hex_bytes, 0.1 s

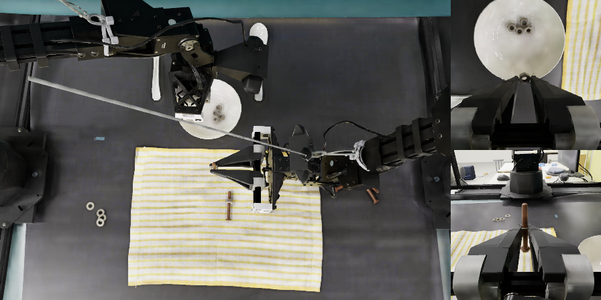R -17 695 164, -100 -3 1, 1 1 100, 4. L -59 684 300, 1 100 -1, -7 -1 -100, 12. Camera 797, -1 96 27, 100 1 0

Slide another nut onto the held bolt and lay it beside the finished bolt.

8008008008028067FBFFF8198517A87FF80A7F0FFF
